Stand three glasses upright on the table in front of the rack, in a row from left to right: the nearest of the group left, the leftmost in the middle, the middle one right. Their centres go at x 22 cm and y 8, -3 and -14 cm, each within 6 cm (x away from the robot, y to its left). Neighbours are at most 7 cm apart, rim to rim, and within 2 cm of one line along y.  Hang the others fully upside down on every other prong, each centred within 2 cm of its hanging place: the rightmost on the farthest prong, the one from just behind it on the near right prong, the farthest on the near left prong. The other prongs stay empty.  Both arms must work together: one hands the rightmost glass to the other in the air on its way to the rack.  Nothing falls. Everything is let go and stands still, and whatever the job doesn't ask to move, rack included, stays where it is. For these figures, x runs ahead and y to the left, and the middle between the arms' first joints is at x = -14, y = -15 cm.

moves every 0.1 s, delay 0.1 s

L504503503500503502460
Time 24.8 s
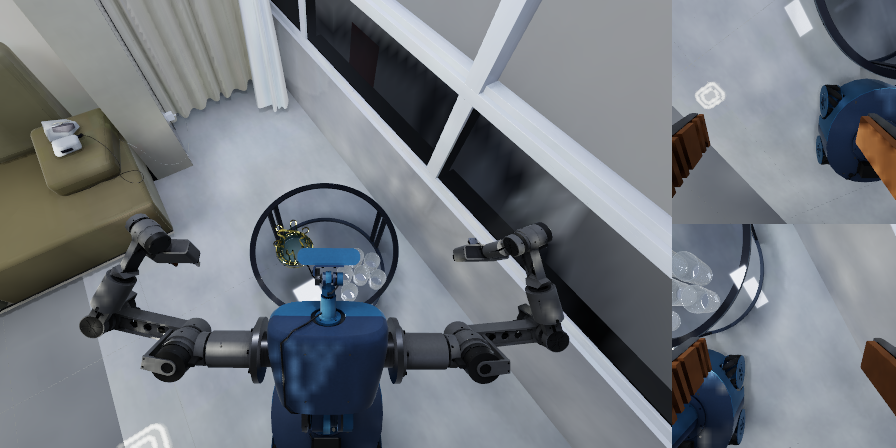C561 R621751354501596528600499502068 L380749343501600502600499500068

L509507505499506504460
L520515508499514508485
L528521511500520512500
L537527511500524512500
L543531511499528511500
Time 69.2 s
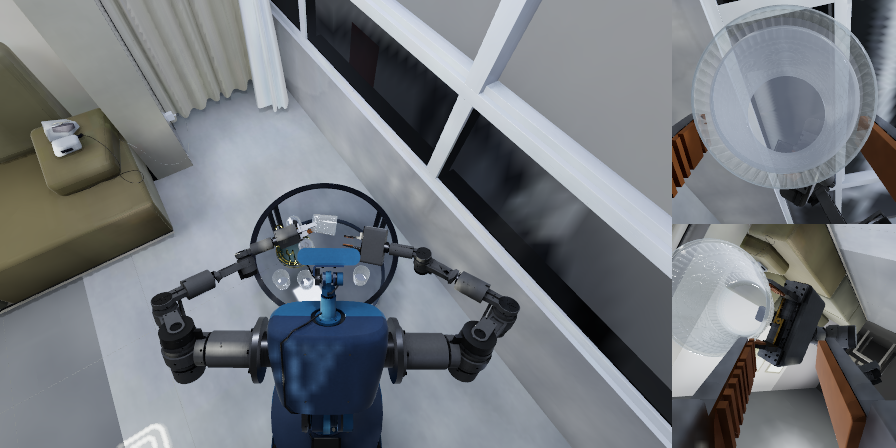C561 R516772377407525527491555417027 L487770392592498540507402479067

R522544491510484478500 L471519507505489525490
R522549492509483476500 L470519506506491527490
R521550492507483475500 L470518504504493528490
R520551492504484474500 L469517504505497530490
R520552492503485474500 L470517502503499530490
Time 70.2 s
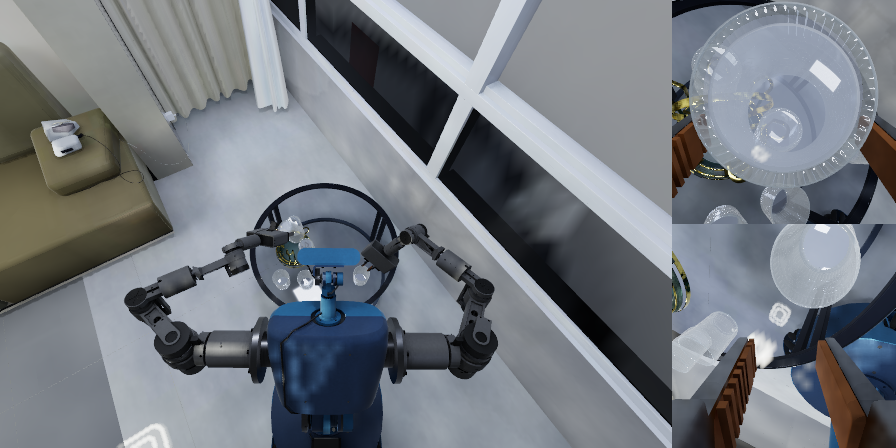C561 R543827369464593492579526445027 L454790395546571553589468467067

R512532492498495482500 L470512499494508528490
R507519495499497489500 L475514500493507523490
R501508496499498496500 L479517500493507520490
R500503498 L487519502495505513490
L495521505497502506490
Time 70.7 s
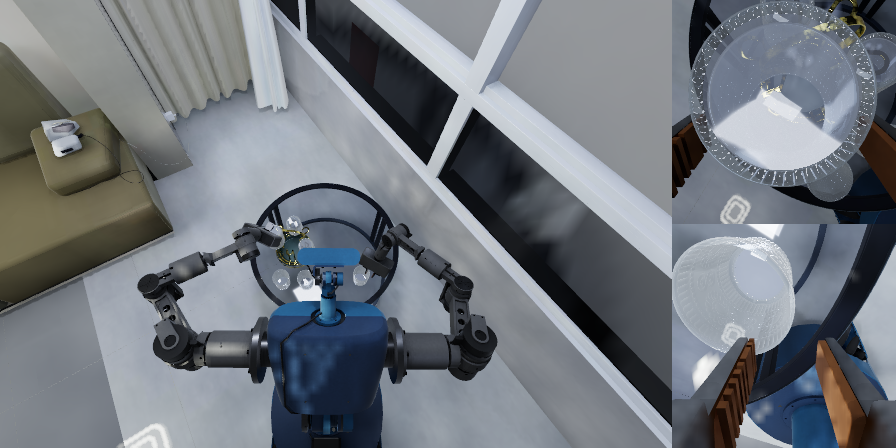C561 R547839367487598487586505450027 L439799395515590540589505455067

L497516504498501503490
L499508502
L500503502
hold
hold
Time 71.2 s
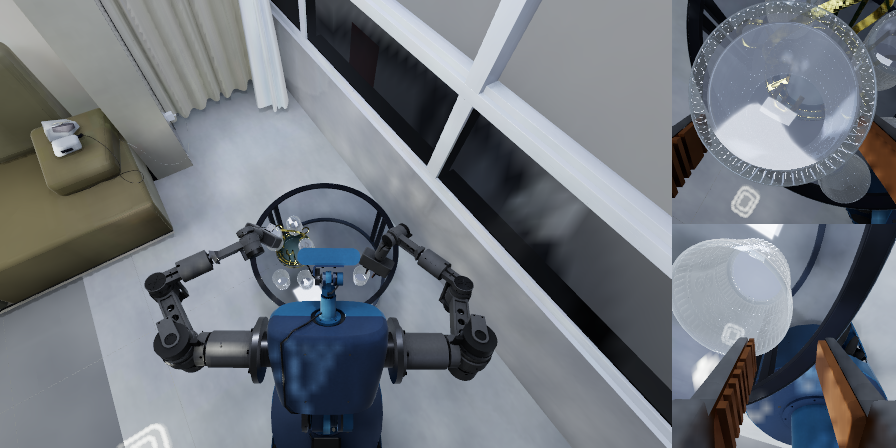C561 R548839367487598487586505450027 L438805396512592537588507453067

hold
R500505500 L500502501
R499509500 L500505502501501500490
R499517499 L500512502500502501490
R499525499 L500518503500502501490
R500524498 L500524502
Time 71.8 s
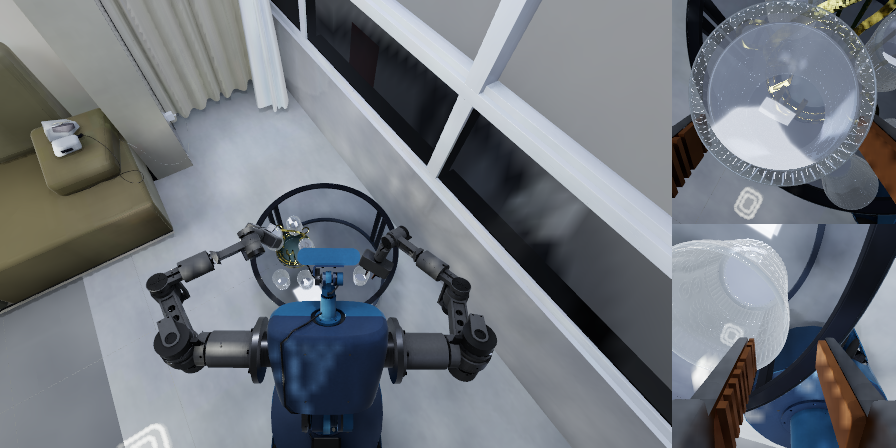C561 R548845366487598487586505450027 L438808397512592538587509452067

R499521498 L499528501
R500514499 L499530500
R500507499 L499532500
R499503500500500500473 L499530500
R499501500500500500473 L499527499
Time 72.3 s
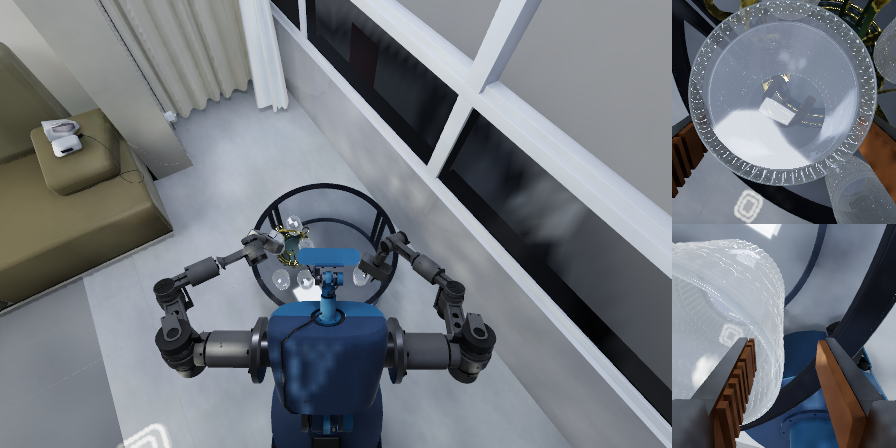C561 R548853366487598487586505449016 L438824398512592538587509451067

L499520500
L499515500
L499511500
L500508500
L500504500
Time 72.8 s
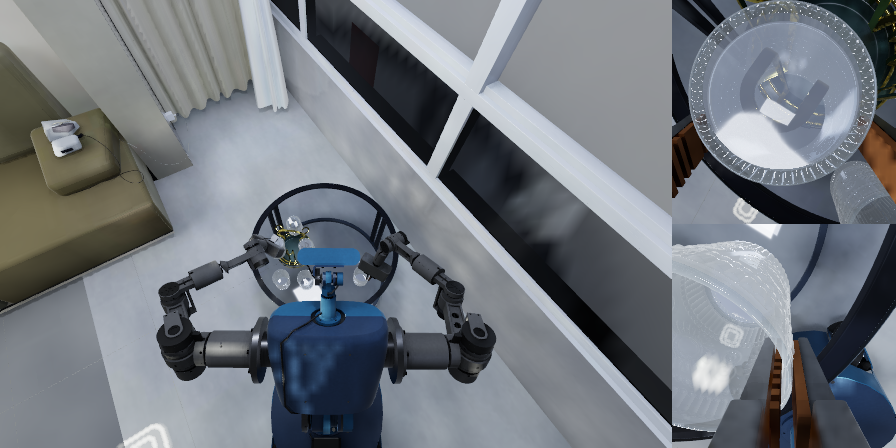C561 R548853366487598487586505450004 L437833397512592538587508451067

hold
L500500500500500500514
hold
hold
hold
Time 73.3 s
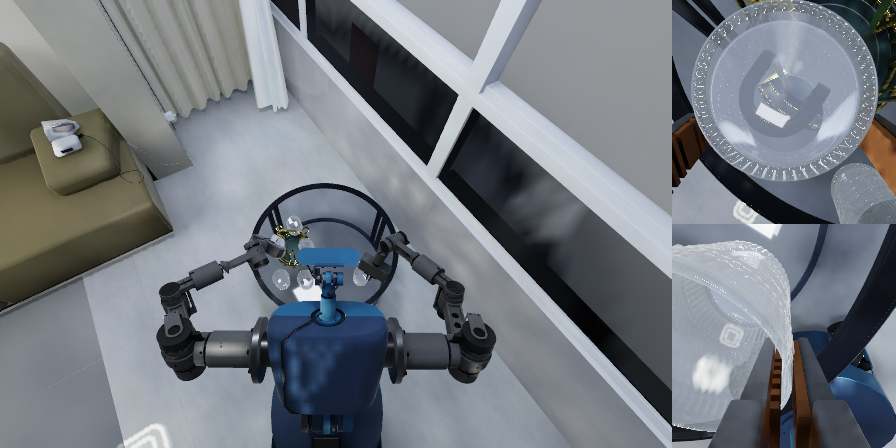C561 R548853366487598487586505450004 L437833398513592538587508451070

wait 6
R500495500 L499496499
R499491500 L499492498
R489487499500502500497 L496480495
R479484498500504500497 L493468491
R461487494501507500497 L487461486
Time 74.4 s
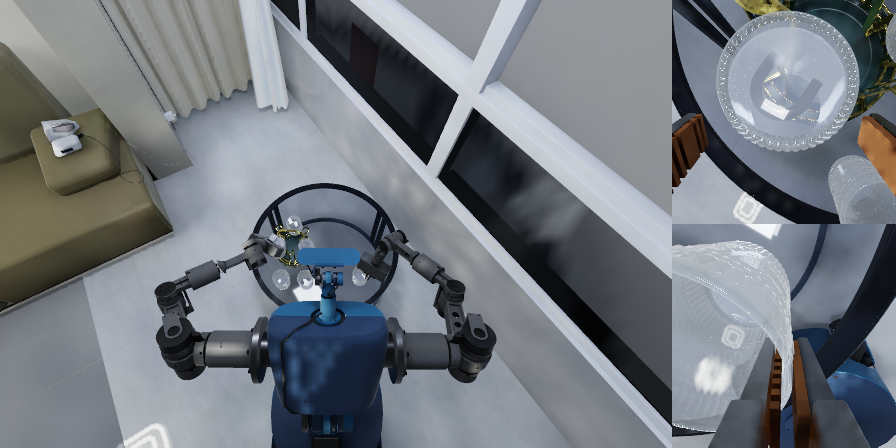C561 R545849365487598487585504447004 L436827396513591538587508451070

R447492492501510500497 L482458481
R441496489500512501497 L483468484
R438500487500514500497 L487478488
R447506487500512500497 L493489493
R456510488500510501497 L497497498
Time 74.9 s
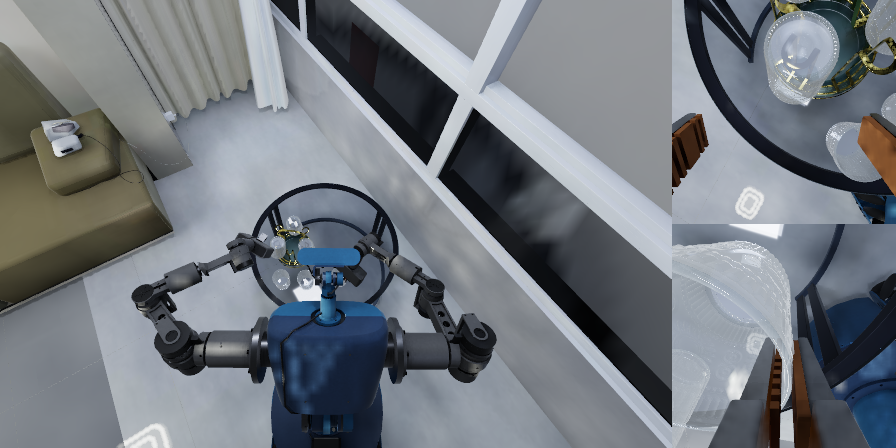C561 R516847360485598491571504429004 L430810388513591538587508451070

R474513492500507500497
R487514495
R495509497
R498504498
R500502500500501501524
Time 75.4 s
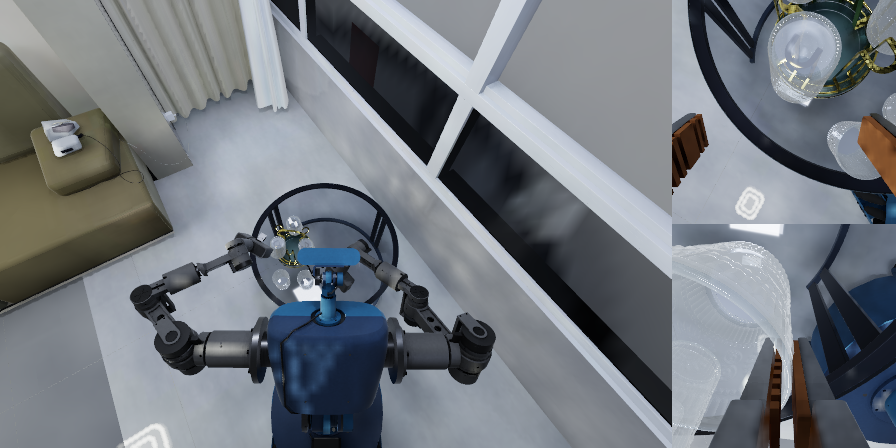C561 R507853358484598492564504423004 L429810388513591539587509451070

R499500500500501501524
R500500500500500500507
hold
hold
hold
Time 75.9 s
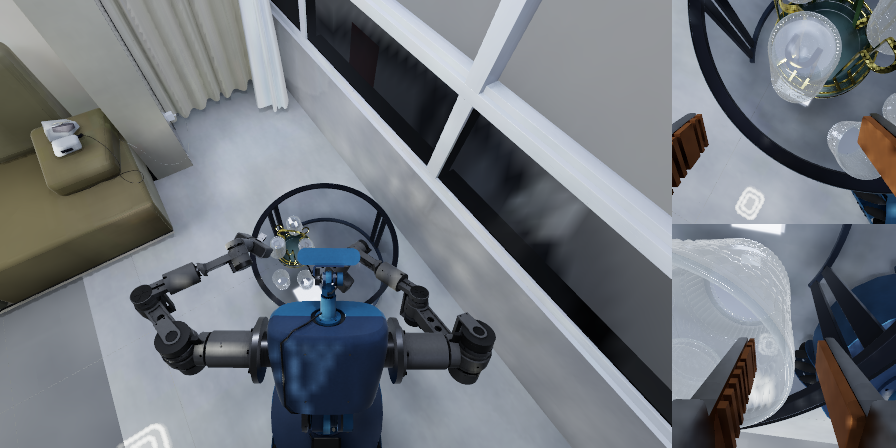C561 R506853358483598492564505423027 L429810388513591539587509451070

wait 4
R499494501
R499488501
R502477501
R507469501
R520468503500500500540
R531469503500500500540
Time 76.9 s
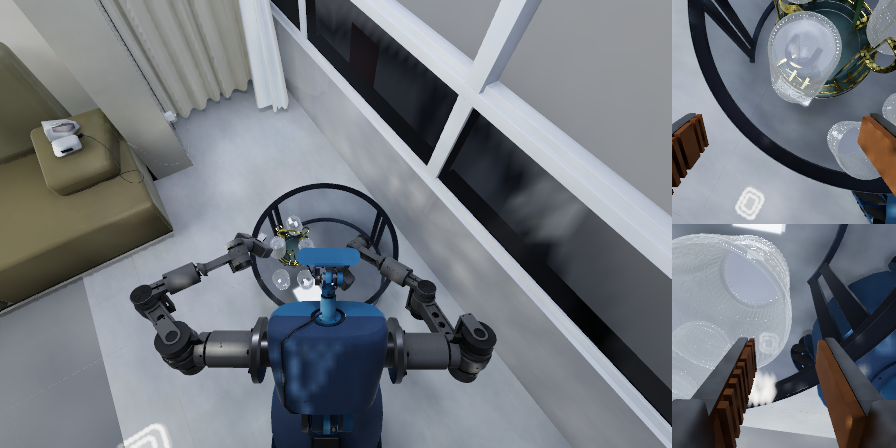C561 R508842357483598492564505423040 L429810388513591539587509451070

R535475502500500499514
R535479501
R524487501
R513494501
R505498500
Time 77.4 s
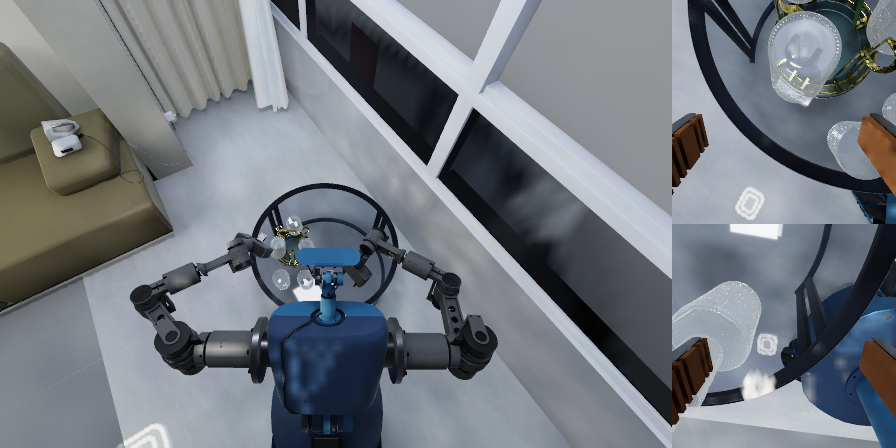C561 R523831358484598492564504423067 L429810388513591539587509451070

hold
hold
hold
hold
hold
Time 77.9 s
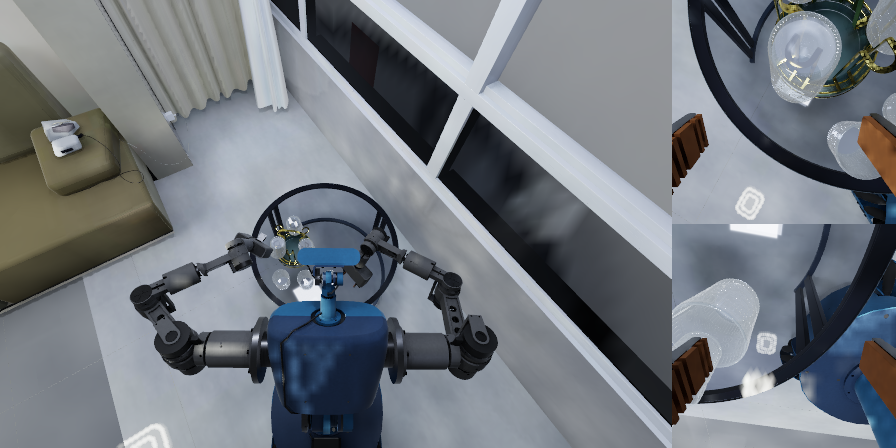C561 R523831357484598492564504424067 L429810388513591539587509451070

hold
hold
hold
hold
hold
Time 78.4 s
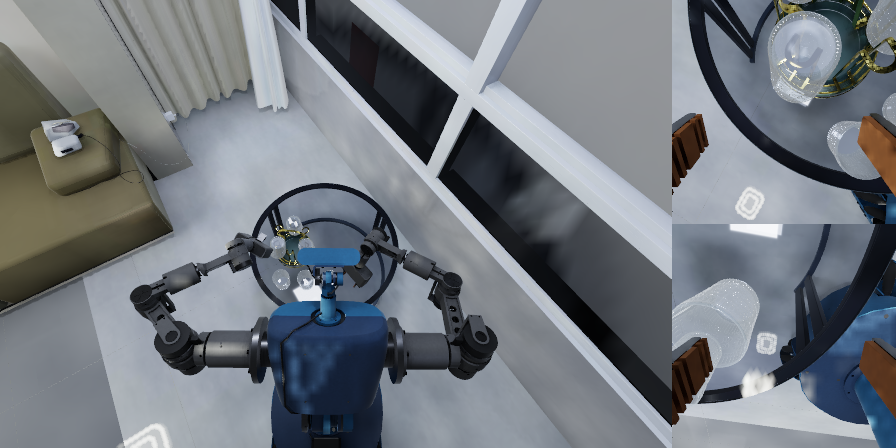C561 R523831357484598492564504424067 L429810388513591539587509451070

hold
hold
hold
hold
hold
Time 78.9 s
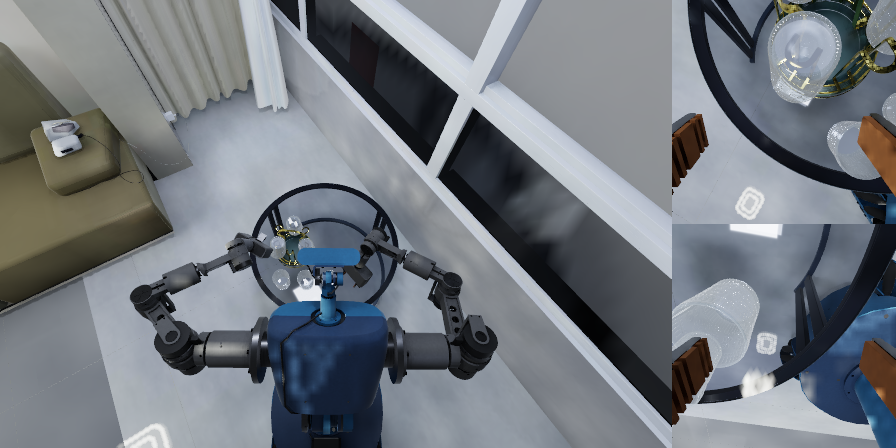C561 R523831357484598492564504424067 L429810388513591539587509451070

done
